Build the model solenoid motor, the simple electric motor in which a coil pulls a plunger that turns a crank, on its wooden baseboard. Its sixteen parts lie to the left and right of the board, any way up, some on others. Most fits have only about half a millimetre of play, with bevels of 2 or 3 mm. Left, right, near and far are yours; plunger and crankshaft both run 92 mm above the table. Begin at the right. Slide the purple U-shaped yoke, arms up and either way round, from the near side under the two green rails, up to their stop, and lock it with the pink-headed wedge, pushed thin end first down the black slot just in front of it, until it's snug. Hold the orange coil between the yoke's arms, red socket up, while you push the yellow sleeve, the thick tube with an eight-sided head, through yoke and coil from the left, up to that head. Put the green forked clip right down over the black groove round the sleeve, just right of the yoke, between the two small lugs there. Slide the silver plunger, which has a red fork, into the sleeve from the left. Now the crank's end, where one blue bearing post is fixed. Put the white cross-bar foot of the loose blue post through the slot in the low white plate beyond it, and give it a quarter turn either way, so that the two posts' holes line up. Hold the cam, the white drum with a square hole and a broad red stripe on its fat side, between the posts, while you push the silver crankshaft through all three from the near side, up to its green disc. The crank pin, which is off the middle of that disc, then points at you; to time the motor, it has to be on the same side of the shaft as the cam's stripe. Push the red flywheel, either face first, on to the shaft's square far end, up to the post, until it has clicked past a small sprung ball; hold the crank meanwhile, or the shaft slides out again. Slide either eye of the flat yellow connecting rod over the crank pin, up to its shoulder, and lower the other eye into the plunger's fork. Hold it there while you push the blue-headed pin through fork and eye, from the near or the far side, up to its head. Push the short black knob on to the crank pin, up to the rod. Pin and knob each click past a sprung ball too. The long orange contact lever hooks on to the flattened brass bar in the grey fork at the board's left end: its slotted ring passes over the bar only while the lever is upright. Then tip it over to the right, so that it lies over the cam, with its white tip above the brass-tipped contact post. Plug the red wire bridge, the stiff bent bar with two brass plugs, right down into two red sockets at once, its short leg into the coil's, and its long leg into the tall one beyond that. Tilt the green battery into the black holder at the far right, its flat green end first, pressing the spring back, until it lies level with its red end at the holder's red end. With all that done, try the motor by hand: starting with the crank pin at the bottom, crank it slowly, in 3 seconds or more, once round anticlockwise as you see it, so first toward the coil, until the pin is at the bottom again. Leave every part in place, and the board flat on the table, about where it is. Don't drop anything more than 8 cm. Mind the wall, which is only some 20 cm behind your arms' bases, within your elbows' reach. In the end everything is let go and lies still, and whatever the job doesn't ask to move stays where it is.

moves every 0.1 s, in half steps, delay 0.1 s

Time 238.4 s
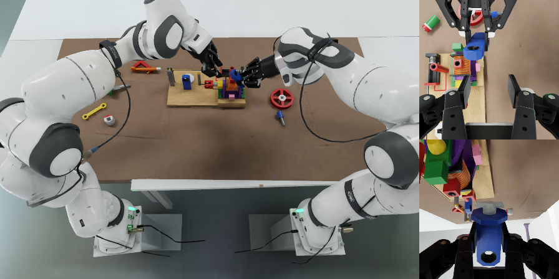C565 R521711413422562507488495401033e605623304 L506691408550586498495501400050e404625311

R466488471506494515490
R473490472504494511490
R476494474503494510490
R478494473503494510490
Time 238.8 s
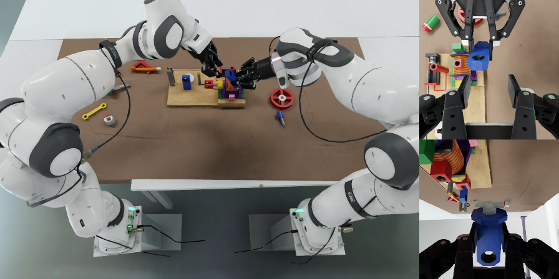C565 R516708412417556507491498400033e605623304 L506691408550586498495501400050e404625311

R479494475501494511490
R479496475501494511490
R480498477500494509490
R486502478501496506490
